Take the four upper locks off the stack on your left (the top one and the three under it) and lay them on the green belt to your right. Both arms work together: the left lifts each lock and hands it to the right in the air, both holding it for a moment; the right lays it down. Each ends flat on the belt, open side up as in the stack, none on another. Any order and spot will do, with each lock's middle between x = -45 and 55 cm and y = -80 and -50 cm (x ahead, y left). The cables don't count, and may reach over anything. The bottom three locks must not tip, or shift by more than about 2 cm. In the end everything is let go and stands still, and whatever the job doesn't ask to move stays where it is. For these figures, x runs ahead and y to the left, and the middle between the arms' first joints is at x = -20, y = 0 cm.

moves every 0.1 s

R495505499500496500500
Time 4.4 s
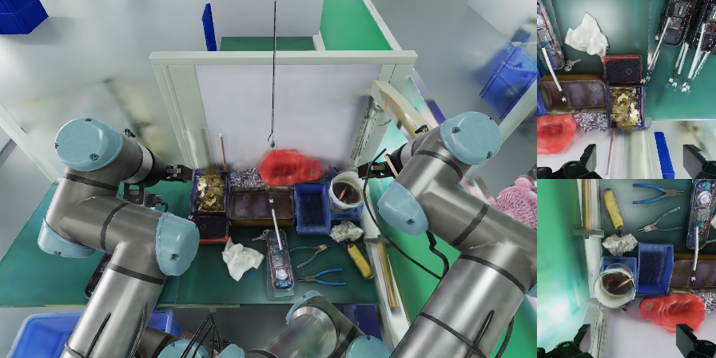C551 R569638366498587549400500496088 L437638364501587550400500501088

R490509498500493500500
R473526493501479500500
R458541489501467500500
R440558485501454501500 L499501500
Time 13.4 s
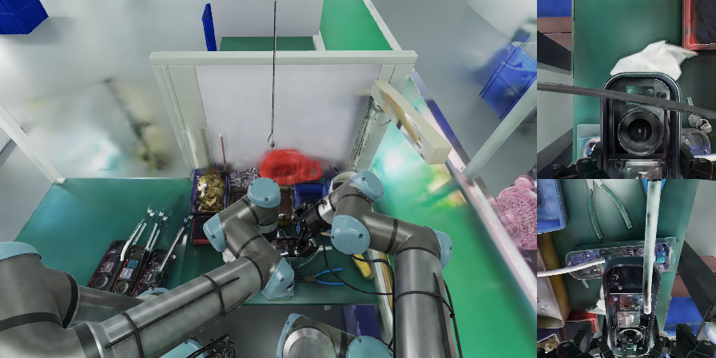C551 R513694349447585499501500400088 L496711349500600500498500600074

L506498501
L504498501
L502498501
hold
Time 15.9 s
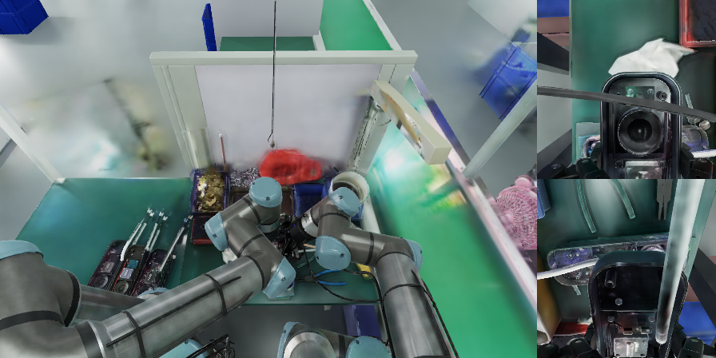C551 R504710349447585499501500400074 L497711349500600500499500600074

hold
hold
hold
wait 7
L502500500500500499514
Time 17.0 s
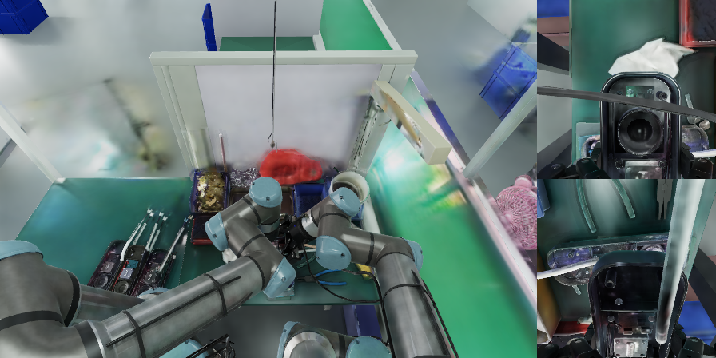C551 R504710349447585499501500400074 L497711349500600500499500600074

L502499500500500499514
R503500500 L501495500500499499514
R507500500 L500491499500499499514
R522500499 L490482497500496500513
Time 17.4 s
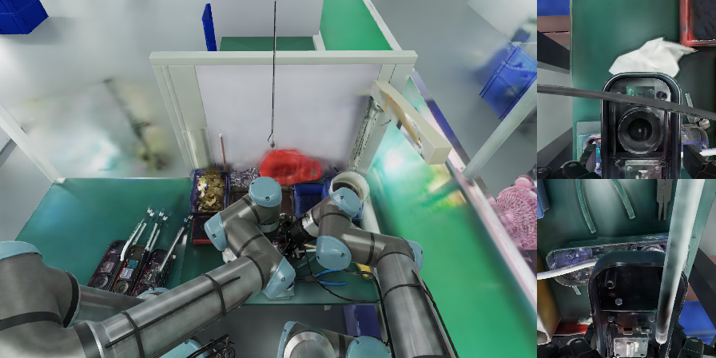C551 R505710349446584499501500400074 L497710349501600500498500600088

R537499499 L479476496500493500500
R560499499500500499490 L459472492500486500500
R578499498 L441471488500480500500
R595498499 L422477484500473500500
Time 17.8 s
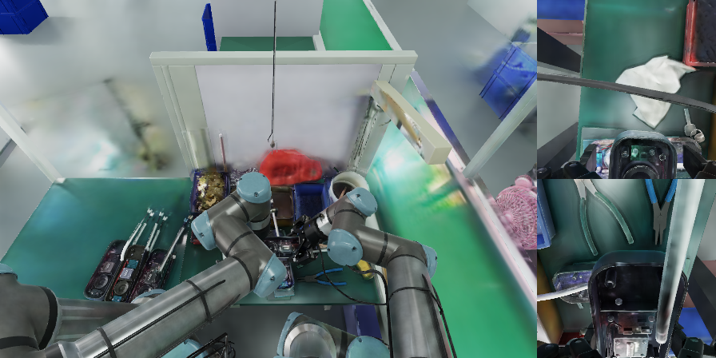C551 R517710349447585499501499400074 L489704347501600500488500599088

R607498498 L408485480500469500500
R615498497501500499490 L398492478500465500500
R619498496 L394497476500464500500
R621498497 L391499476500463500500
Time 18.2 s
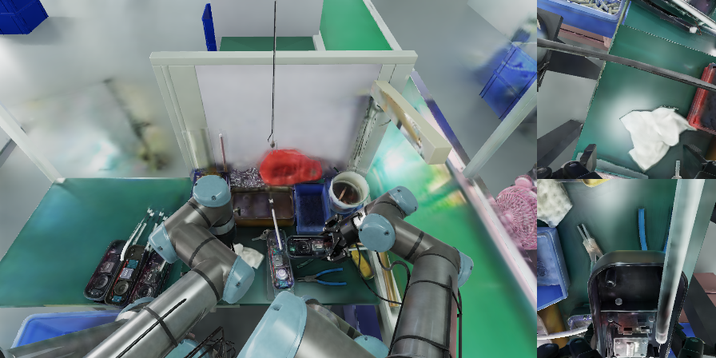C551 R544710350448585499501500400074 L465701342501600500462500592088

R622498498500500499490 L390500475500462500500
R623498501 L390501475500462500500
R624499504 L390501474500462500500
R624499507 L390503474499462500500
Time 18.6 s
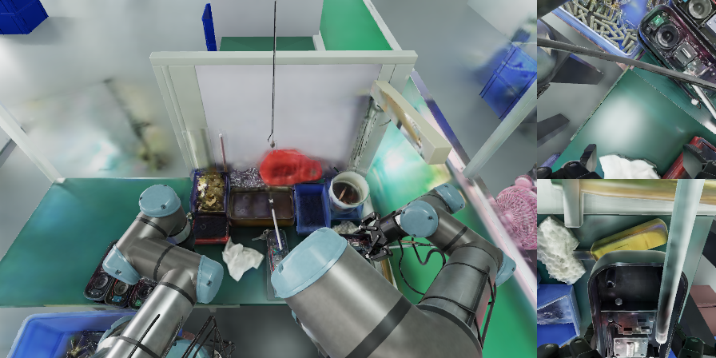C551 R573710352448586499501500400074 L439701336501600501434500575088

R625500509500500499490 L390504474499463500500
R625500510 L390510473499463500500
R625500511 L390516474500463500500
R624504512500500498490 L393521475500464500500
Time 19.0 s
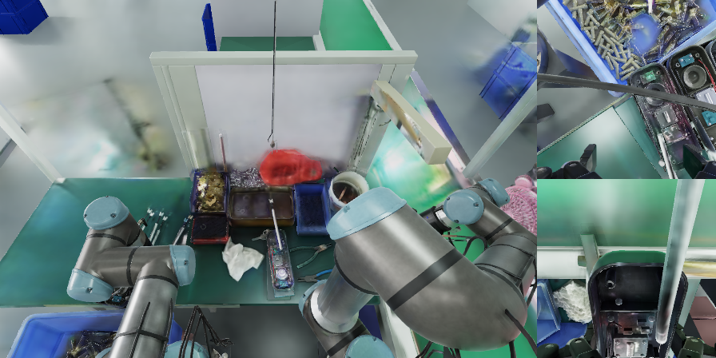C551 R603710355449586499501500400074 L413703329500600500414500551088

R624507512 L396526476500464500500
R619519512 L407529479500468500500
R615529512 L418530481500472500500
R603541511 L437530485500479500500
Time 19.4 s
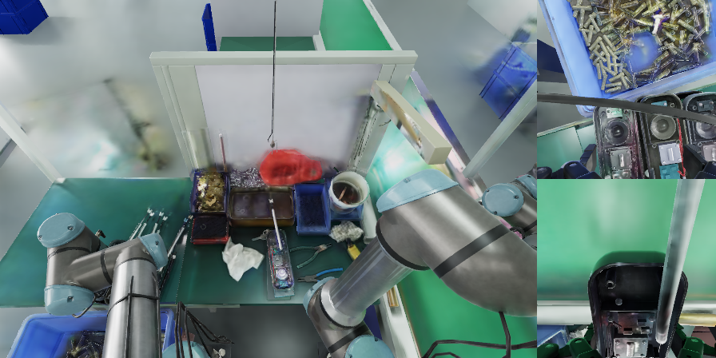C551 R631714360450586499501500400074 L390710323500600500403500526088

R592549510 L454528489500485500500
R572554508 L471523493500491500500
R556556506 L483518496500495500500
R537553504 L491513497
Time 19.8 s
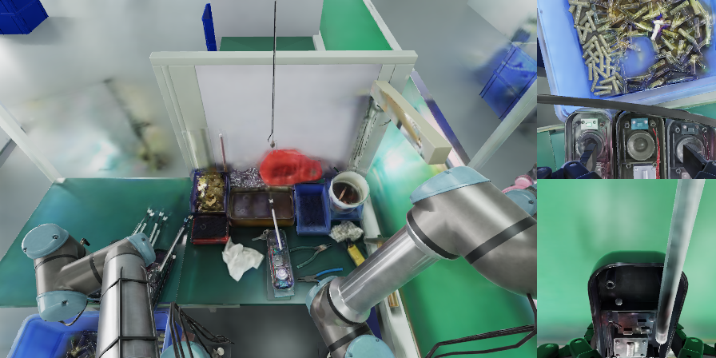C551 R649726363450586499501500400074 L382715321500600501401500517088

R523550502 L496508499
R513542500 L498505499
R507536499 L499502499
R504528499 L500501499
